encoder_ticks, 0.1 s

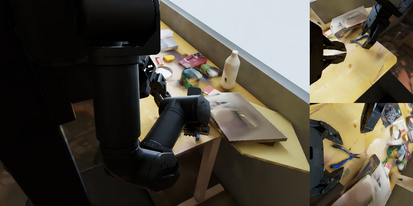R joints 7 -25 32 -113 10 54 29, 311 -84 -4, 29 41 -86, 81 -59 -1, 91. L joints 1 36 -58 -121 -77 26 -61, 275 29 55, 35 -26 -90, -70 56 -44, 6. Camera -119 -624 783, 33 66 -68, 89 -45 0
2132,1765,2410,765,2167,2662,2383,91,2054,2453,1383,676,1173,2338,1350,6

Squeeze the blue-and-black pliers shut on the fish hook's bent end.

2132,1765,2410,766,2166,2662,2383,90,2100,2415,1424,688,1190,2386,1405,0
